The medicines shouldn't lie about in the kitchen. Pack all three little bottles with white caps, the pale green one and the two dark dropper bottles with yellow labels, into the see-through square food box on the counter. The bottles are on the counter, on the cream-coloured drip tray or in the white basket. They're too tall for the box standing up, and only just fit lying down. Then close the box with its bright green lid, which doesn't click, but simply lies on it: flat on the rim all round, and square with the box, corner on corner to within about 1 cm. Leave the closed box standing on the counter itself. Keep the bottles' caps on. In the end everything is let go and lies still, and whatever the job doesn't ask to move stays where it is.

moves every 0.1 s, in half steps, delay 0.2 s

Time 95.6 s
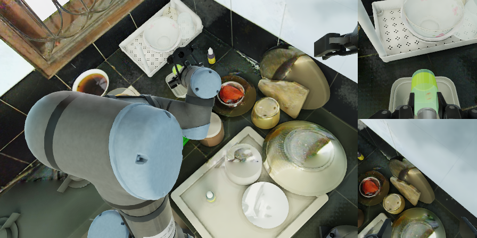C562 R563617335504591542600500491088 L462695391465570563588500548031

hold
hold
hold
hold
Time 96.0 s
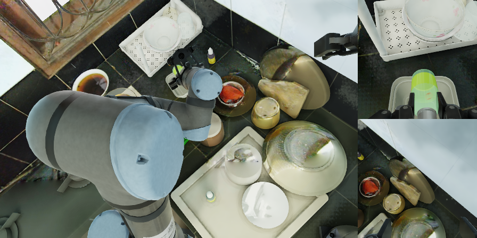C562 R563617335504591542600500491088 L463695390465570563587500549031

hold
L500496502
L500518502
L500540500
L498558500500502500490
L498574498
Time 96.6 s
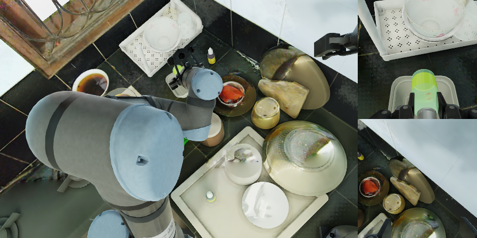C562 R563617335504591542600500491088 L463695391465570563587499549031

L496574498
L496572500
L496562500
L496554502
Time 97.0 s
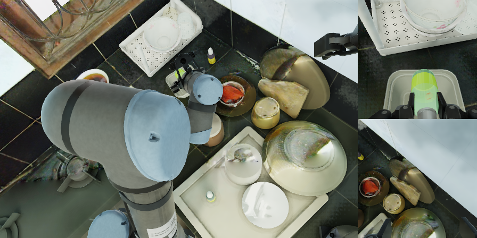C562 R563617335504591542600500491088 L463703391466570563588499548031

L496540500
L498528500
L498518500500500500514
L498512498500500500512
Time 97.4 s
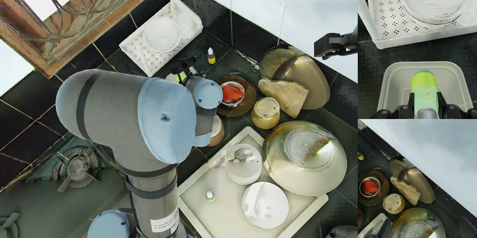C562 R563617335504591542600500491088 L463708391466570563588500548031

L498508498500500500512
L498506498500500500512
L498506498500500500512
L498506498
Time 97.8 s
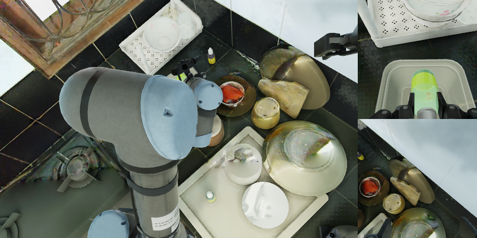C562 R563617335504591542600500491088 L462709391466569563588499548043

L498506498
L498506498
L498506498
L500506498
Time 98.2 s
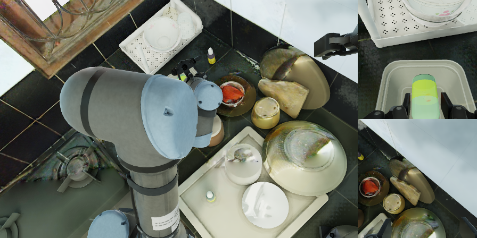C562 R563617335504591542600500491088 L462709391466569563588499548043

L500504498
hold
hold
hold
hold
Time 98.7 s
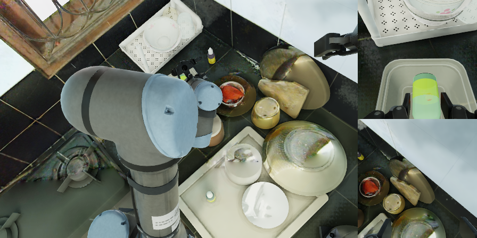C562 R563617335504591542600500491088 L462710391466569563588499548043

L502478498
L503458494
L505432491
L507412489
L516412496500498502508
L526420503502496502508
L562450534507490505508
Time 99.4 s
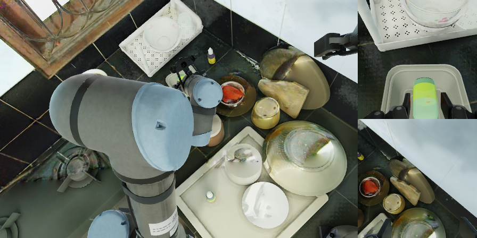C562 R563617335504591542600500491088 L463702390466570563588500548043

L592480559511486507508
L623506584513480509500
L644526598515476511500
L649532602515474511500
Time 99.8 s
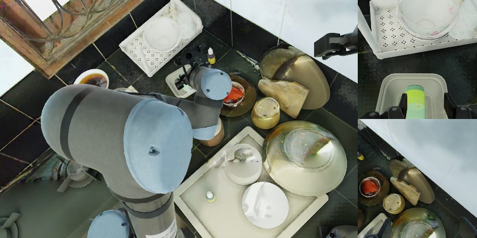C562 R563617335504591542600500491088 L470697394461567563585500552051

L647534600515476511500
L623530582513480509500
L601524566511484507500
L569516543506488503500
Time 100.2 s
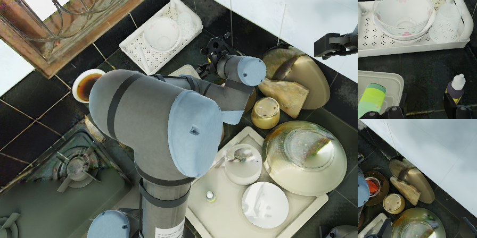C562 R563617335504591542600500491088 L488701406452562563580500561051

L543510528504492502500
L524504516
L511502507
L504500504
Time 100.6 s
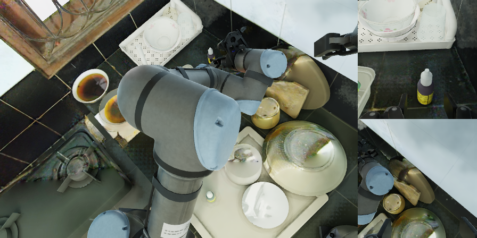C562 R563617335504591542600500491088 L495703412448559562577500564051

hold
hold
hold
L489510513
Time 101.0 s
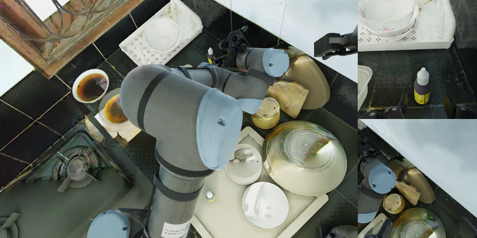C562 R563617335504591542600500491088 L496703412448559562576500565051

L476522524502500502500
L467530531
L463534536
L465534536
L469532535
L476524526500500502460
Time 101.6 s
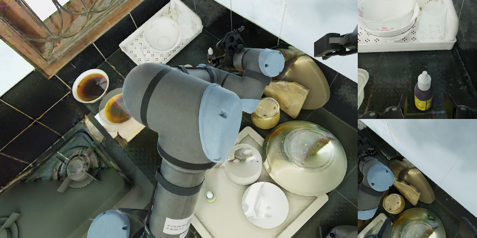C562 R563617335504591542600500491088 L492707416448558562576500565051

L484516520500500502460
L491510511500500500460
L495504507
L496502502500500500460
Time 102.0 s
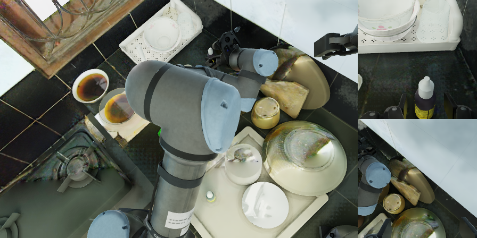C562 R563617335504591542600500491088 L490710419447558562576500565044

L498502502500500500471
L498502500500502500475
L498500500500500500476
L498478500500500500476
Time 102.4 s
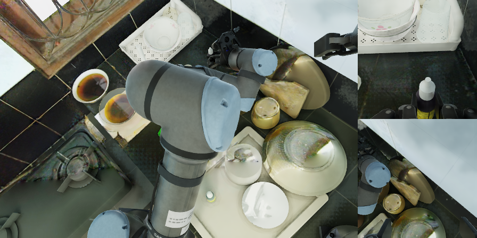C562 R563617335504591542600500491088 L489710419447558562576500565025

L498456500
L493444493491502495490
L489436487483502488490
L477450472463506473490
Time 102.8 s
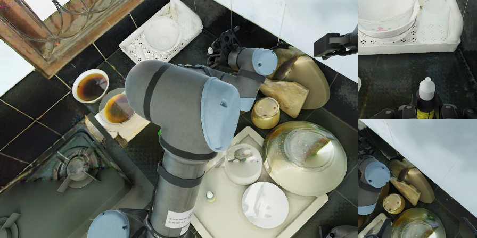C562 R563617335504591542600500491088 L489707419447558562576500565025

L466464459446508463490
L457474448433510452490
L450482439422510447490
L449484433418510444490
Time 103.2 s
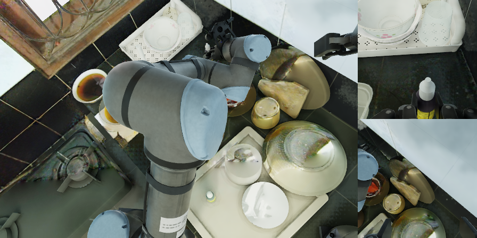C562 R563617335504591542600500491088 L486702416456573553578502562025

L447486429416510440490
L449484427416510440490
L449480429415510438490
L449478429415510438490
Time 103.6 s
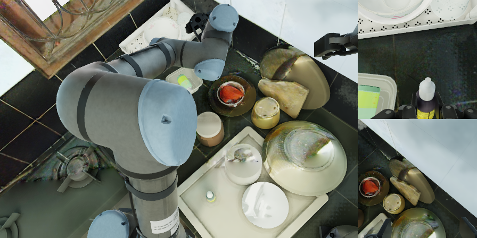C562 R563617335504591542600500491088 L480701408477594524582505558025

L449476431415510438490
L451476434418510440490
L452476438422510443490
L461482448435508452490
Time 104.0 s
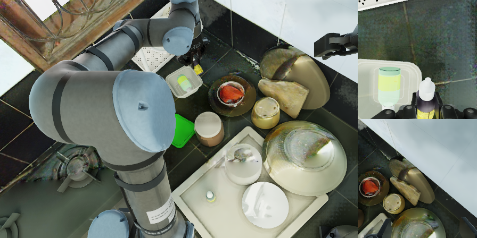C562 R563617335504591542600500491088 L473700400502599489585504552024

L468484459448506461490
L479488472465504473490
L486492483478502484490
L493496493489500491490
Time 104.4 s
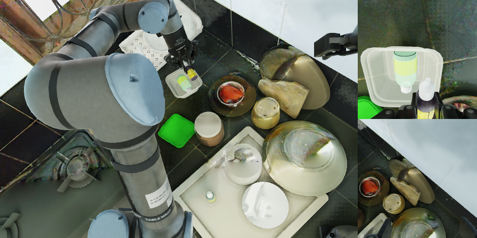C562 R563617335504591542600500491088 L469698394519591463588501548024

L496498496493500495490
hold
hold
hold
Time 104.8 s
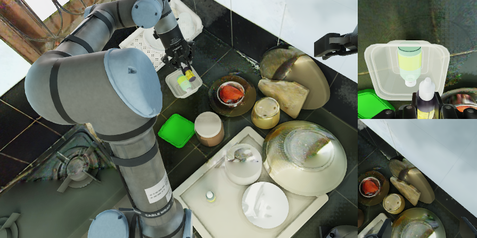C562 R563617335504591542600500491088 L468697393522588459588500548024

hold
hold
hold
hold
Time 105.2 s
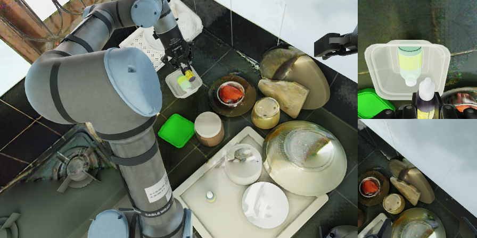C562 R563617335504591542600500491088 L468697393523588458588500548024

hold
L500518500
L500534500502502502490
L500546498
L500554498
L500552496
L502548498
L502534498
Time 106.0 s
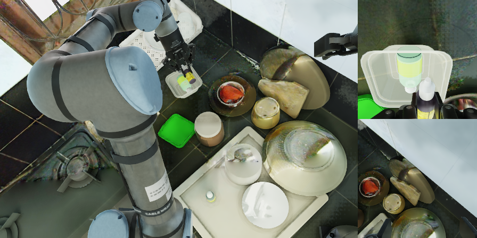C562 R563617335504591542600500491088 L468702393522588459588500548024

L502524498
L500514498498502500514
L500510498498502500509
L500506498498502500509
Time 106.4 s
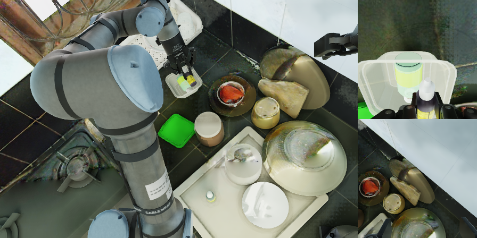C562 R563617335504591542600500491088 L468706393522588459588500547024

L500502498500502500509
L500502500500500500509
L500500498
L502500500
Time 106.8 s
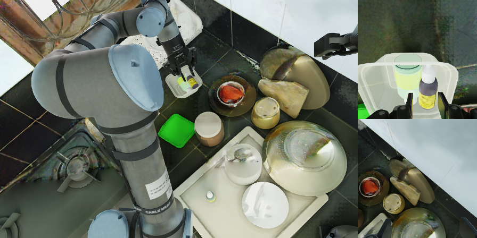C562 R563617335504591542600500491088 L468707393522588458588500547033

hold
L502478498
L502456496500502500500
L503436472509518487518
L505422447518534476518
L508418403532562455518
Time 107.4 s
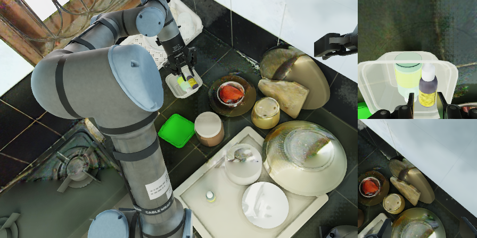C562 R563617335504591542600500491088 L468704392522588458589500546033

L513416364542584440518
L516414338551602427511
L518414319556612418500
L519420309558618414500
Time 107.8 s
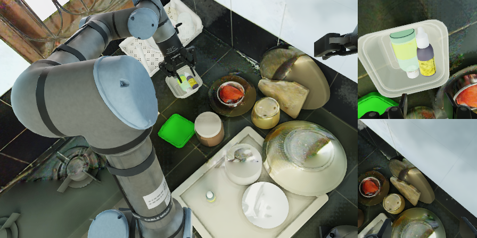C562 R563617335504591542600500491088 L469694381529588463595477520051

L519424305560620412500
L519442301562622412500
L520458299561622410500
L520484295563624407500
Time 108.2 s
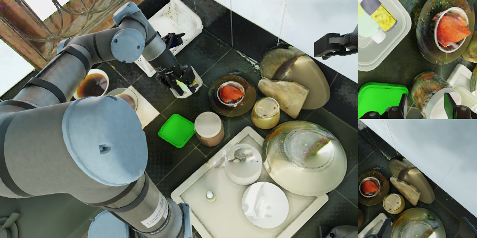C562 R563617335504591542600500491088 L471685359543584466578447468051

L521506291565628405500
L521534285565630403500
L520558279567634401500
L520578273568636399500
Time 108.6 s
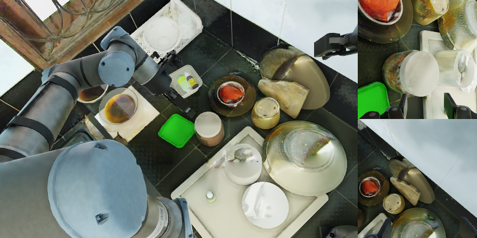C562 R563617335504591542600500491088 L473683338553576461534439428051

L521592269570640397500
L520598271568638397500
L518602275566636399500
L515590302558618412500
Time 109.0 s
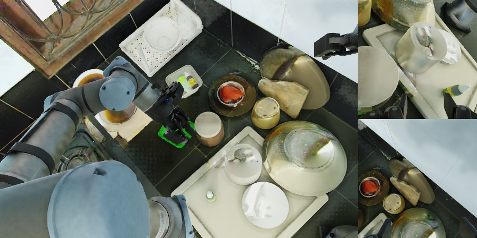C562 R563617335504591542600500491088 L475690316557567452478456413051

L512578332549600425500
L508556377535572444500
L504534423521544466500
L504518457510524481500
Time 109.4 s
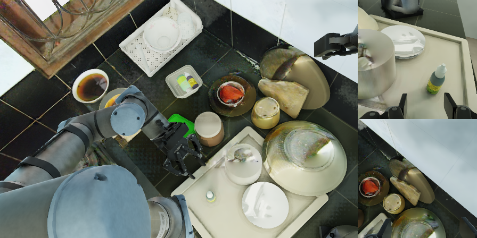C562 R563617335504591542600500491088 L476700295553560441431490428051

L502510478505512491500
L501504488504506496500
L499502494
L500502496
